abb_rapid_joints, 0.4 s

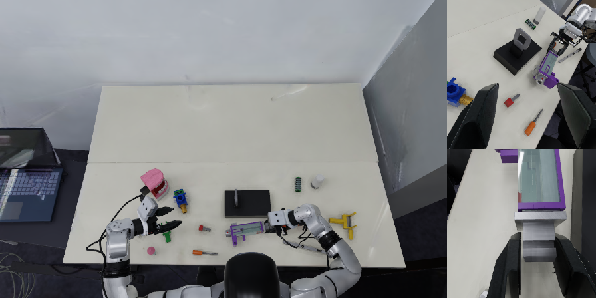R joints -32 -54 34 -2 18 12 71, 235 -90 44, -11 70 -70, 99 14 -2, 24. L joints 5 86 29 -2 -66 47 -72, 238 213 207, 36 -83 -42, -76 -52 38, 55. Camera -9 57 1138, 45 0 -89, -2 -100 -1
T_ROB_R: MoveAbsJ [-32.3,-54.0,34.5,-1.6,17.9,11.7,70.8], vmax, fine, tool0;
T_ROB_R: g_MoveTo 24.1;
T_ROB_L: MoveAbsJ [5.5,85.8,29.3,-1.9,-66.0,46.7,-71.9], vmax, fine, tool0;
T_ROB_L: g_MoveTo 55.2;

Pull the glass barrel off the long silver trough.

T_ROB_R: MoveAbsJ [-33.3,-57.7,28.0,-11.0,32.3,32.5,70.3], vmax, fine, tool0;
T_ROB_R: g_MoveTo 0.0;
T_ROB_L: MoveAbsJ [11.4,68.5,33.3,-24.3,-53.1,28.1,-63.0], vmax, fine, tool0;
T_ROB_L: g_MoveTo 52.3;
